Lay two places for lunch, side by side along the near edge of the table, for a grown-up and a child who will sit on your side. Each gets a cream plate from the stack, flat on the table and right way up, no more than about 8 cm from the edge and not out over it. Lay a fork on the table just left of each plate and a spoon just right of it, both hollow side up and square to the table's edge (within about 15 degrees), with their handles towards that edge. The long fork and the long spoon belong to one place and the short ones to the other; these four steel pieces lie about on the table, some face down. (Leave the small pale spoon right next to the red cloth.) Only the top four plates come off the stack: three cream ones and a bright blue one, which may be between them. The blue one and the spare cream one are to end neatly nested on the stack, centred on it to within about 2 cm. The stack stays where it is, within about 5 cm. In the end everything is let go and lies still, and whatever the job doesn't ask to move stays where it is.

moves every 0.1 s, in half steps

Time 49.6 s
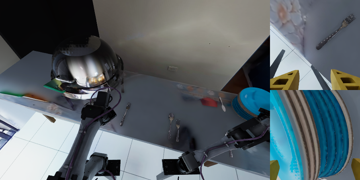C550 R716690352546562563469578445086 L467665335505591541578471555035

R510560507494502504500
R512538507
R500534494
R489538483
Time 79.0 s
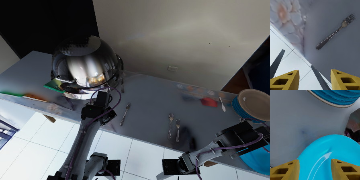C550 R685692328562562548578448465034 L467665335505591541578471555035

R562396618437456366500
R553422609444460379500
R544428599451464389500
R539418576468472406500
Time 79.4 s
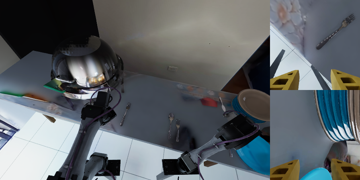C550 R689696343575549545552415506034 L467665335505591541578471555035

R534404562483478421500
R529396544498484438500
R524396537509488451500
R518402533516490461500
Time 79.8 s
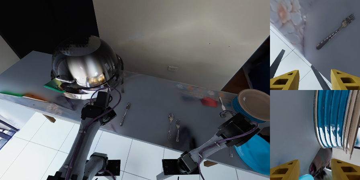C550 R691695346580541545536409519034 L467665335505591541578471555035

R514410533518492467500
R512414533518492471500
R510418533518490473500
R510424529516492475500
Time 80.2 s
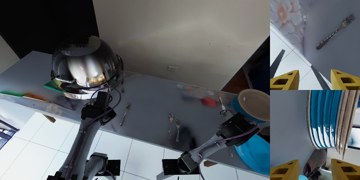C550 R691692347581537546532407518034 L467665335505591541578471555035

R512430523517494479500
R509438519513494481500
R509448515511494485500
R507456512509496489500
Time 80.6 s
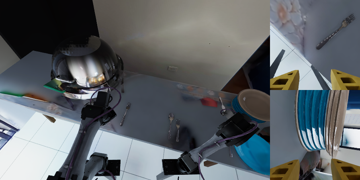C550 R692688349582530549526405515034 L467665335505591541578471555035

R504466508507498492500
R502478504504498496500
R500484502
R500488500
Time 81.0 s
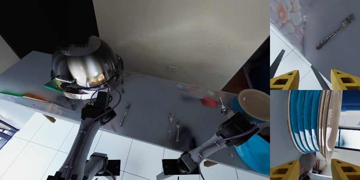C550 R693685350582527550523404513034 L467665335505591541578471555035

R500490498
R500494498
hold
R500506498
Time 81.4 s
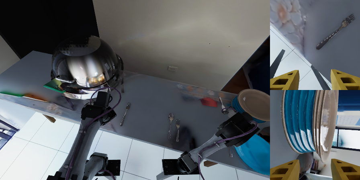C550 R693683350582525551522403512034 L467665335505591541578471555036

R500508498
R500508498
R500508498
R500508498
R500508498
R500508498
R500508498
R500506498
R500504498
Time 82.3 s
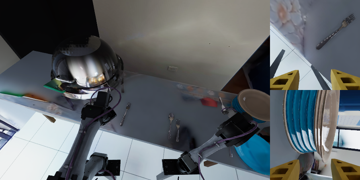C550 R693684350582526551523404513034 L467665335505591541578471555036

hold
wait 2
R508500507
R517498517
R532500534502502498500
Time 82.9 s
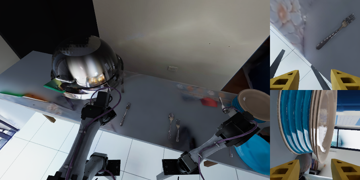C550 R695680351583524551521403512034 L467665335505591541578471555036

R541512547
R537538544
R530564530493502510500
R521570511491504513500
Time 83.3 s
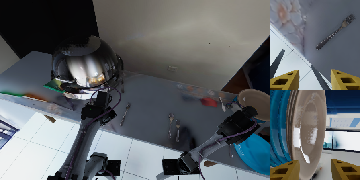C550 R700677358582520553517402509035 L467665335505591541578471555036

R516564505493504510500
R510556501493504510500
R506552498495504508500
R504552498495504508500
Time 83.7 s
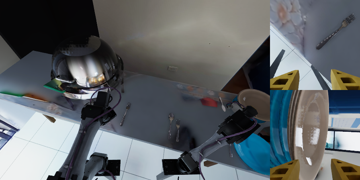C550 R702678359582521553518402510035 L467665335505591541578471555036

R504552496495506508500
R504552496495504508500
R504552496495504508500
R502546496494504506500
